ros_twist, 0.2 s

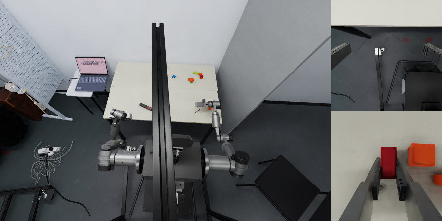R 643 -297 39, 50 0 -87, 0 -100 0, 15. L 397 414 151, 30 3 -95, 1 -100 -2, 92. Camera -159 28 1338, 48 2 -87, 5 -100 0

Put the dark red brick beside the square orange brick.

right_twist: {linear: {x: 0.003, y: 0.000, z: -0.054}, angular: {x: 0.00, y: 0.00, z: 0.00}}
right_gripper: {position: 0.000}
left_twist: {linear: {x: 0.000, y: 0.000, z: 0.000}, angular: {x: 0.00, y: 0.00, z: 0.00}}
left_gripper: {position: 0.092}
